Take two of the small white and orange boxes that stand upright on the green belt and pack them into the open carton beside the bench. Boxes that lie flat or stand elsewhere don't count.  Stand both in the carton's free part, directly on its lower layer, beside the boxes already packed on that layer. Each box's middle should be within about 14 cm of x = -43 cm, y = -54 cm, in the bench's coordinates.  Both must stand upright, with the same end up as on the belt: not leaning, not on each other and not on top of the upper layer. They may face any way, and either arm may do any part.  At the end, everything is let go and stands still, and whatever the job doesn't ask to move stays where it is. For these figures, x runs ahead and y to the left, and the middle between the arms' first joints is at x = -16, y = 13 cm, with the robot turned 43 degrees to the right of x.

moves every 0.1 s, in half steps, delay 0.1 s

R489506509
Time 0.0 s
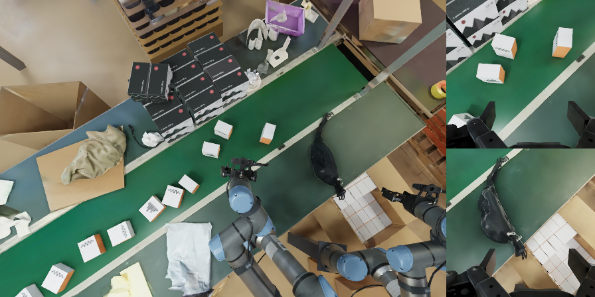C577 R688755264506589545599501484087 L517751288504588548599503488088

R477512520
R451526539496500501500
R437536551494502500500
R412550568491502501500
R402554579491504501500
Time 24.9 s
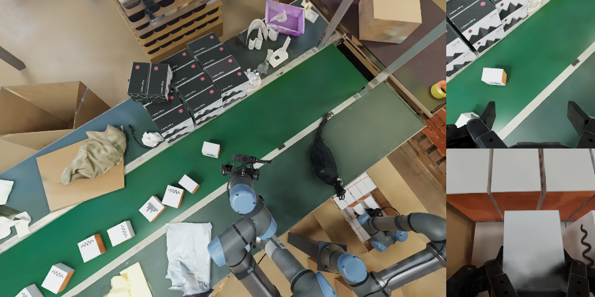C577 R745923238474587543586500551063 L517736288504588548599503488088

R500504500500500500514
R500502500500500500509
hold
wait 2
R499482497
R499462497
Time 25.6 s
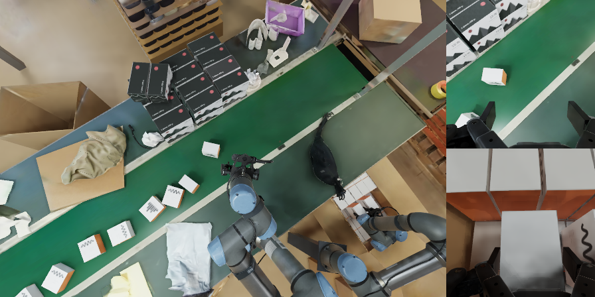C577 R745923238474587543586500551077 L517736288504588548599503488088

R500418500
R502388501
R502366501
R502366501
R502392501
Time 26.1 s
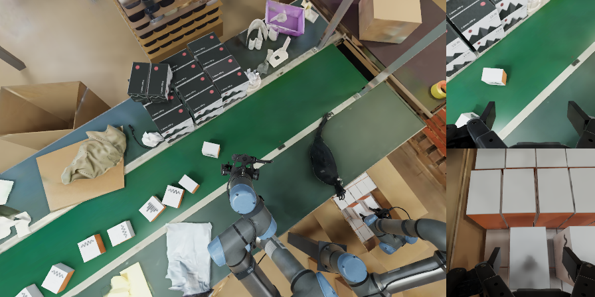C577 R744902238474587543586501551077 L517736288504588548599503488088

R502416501
R500460500
R500482500
hold
hold
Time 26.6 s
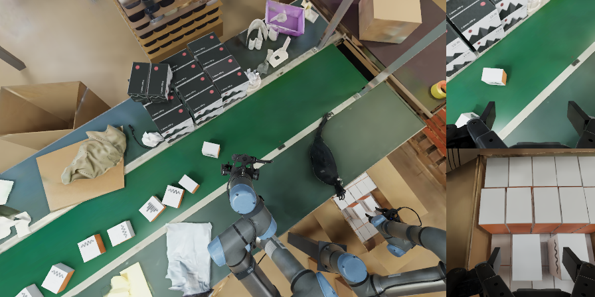C577 R745888238474587543586500551077 L517736288504588548599503488088

hold
hold
hold
hold
hold
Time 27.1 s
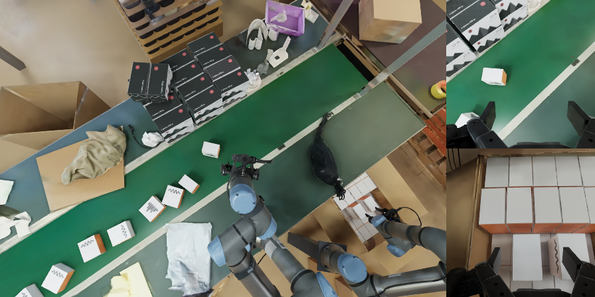C577 R745888238474587543586500551077 L517736288504588548599503488088

hold
hold
hold
hold
hold
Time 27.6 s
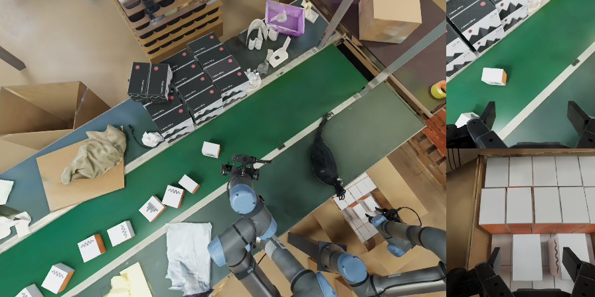C577 R745888238474587543586500551077 L517736288504588548599503488088

done
